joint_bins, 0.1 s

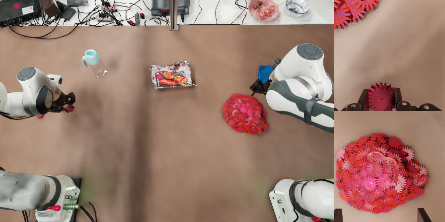R joints 6 -17 14 -150 5 134 52, 387 -384 205, 0 0 -100, -59 -80 0, 87. L joints -5 7 6 -155 -3 163 -35, 406 546 49, 1 -1 -100, 64 -77 1, 33. Camera -2 4 1070, 36 3 -93, 2 -100 -2

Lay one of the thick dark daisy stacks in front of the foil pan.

128 128 128 128 128 128 128 255 121 130 122 132 129 126 119 0
